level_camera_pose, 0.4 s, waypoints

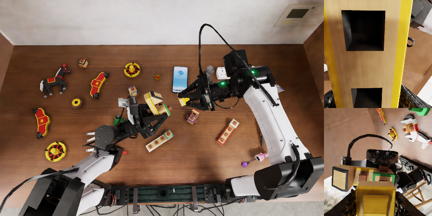R 77 559 272, -92 38 -6, 38 86 -34, 31. L 8 585 238, 89 -24 39, 23 -50 -84, 53. Camera 860, 1 92 39, 100 -1 0
R519640318408538494538586466031 L502646310589476539523450416053

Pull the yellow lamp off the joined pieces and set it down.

R526645327412548500547586478000 L502646310589476539523450416012
